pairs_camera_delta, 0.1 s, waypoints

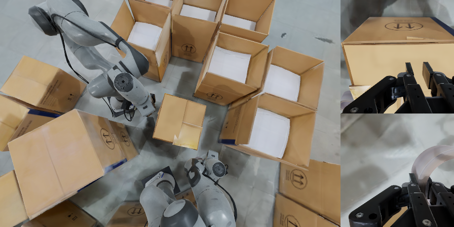R 265 370 955, 5 26 97, -86 50 -9, 14. L -103 -29 752, 17 23 96, 27 -95 18, 20. Camera 1204, 0 -19 -98

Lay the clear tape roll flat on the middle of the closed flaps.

R: position x=-2 y=-9 z=-54 rotation rx=-0.3 ry=-0.3 rz=-0.5 grip=-14 | L: position x=+0 y=+1 z=+0 grip=-1
